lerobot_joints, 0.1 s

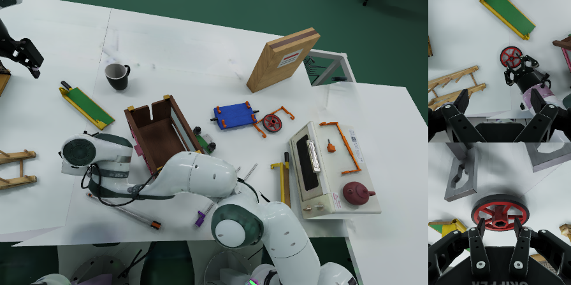R joints 31 70 49 -55 -73 134 -131, 514 359 36, 43 36 -83, -62 78 1, 52. L joints 2 3 -5 -86 1 85 3, 550 406 367, -5 2 -100, -2 -100 -2, 88. Camera 150 11 868, 43 -18 -89, -2 -98 19
{"right_j1.pos": 31.4, "right_j2.pos": 69.8, "right_j3.pos": 48.8, "right_j4.pos": -54.8, "right_j5.pos": -73.0, "right_j6.pos": 134.1, "right_j7.pos": -131.4, "right_grip.pos": 59, "left_j1.pos": 2.4, "left_j2.pos": 2.7, "left_j3.pos": -4.8, "left_j4.pos": -86.1, "left_j5.pos": 1.0, "left_j6.pos": 85.5, "left_j7.pos": 2.7, "left_grip.pos": 100}

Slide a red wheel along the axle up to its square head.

{"right_j1.pos": 33.0, "right_j2.pos": 71.2, "right_j3.pos": 48.1, "right_j4.pos": -51.7, "right_j5.pos": -73.4, "right_j6.pos": 133.6, "right_j7.pos": -132.0, "right_grip.pos": 60, "left_j1.pos": 2.4, "left_j2.pos": 2.7, "left_j3.pos": -4.8, "left_j4.pos": -86.1, "left_j5.pos": 1.0, "left_j6.pos": 85.5, "left_j7.pos": 2.7, "left_grip.pos": 100}
